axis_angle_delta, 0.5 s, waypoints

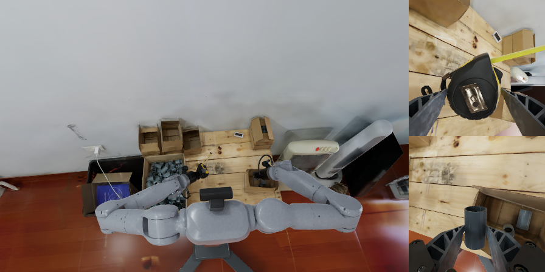R 277 -278 171, 21 33 -92, 14 -94 -31, 27. L 321 42 168, 46 -59 -66, 10 -70 70, 72. Camera -115 48 1461, 47 -3 -88, -7 -100 -1

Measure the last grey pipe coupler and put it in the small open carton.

right position: -0.7 -4.2 -4.5; rotation: -0.27 0.24 -0.93 7.2; gripper: 1.6
left position: -1.3 -0.1 -1.5; rotation: 0.29 0.65 0.71 12.2; gripper: 5.8
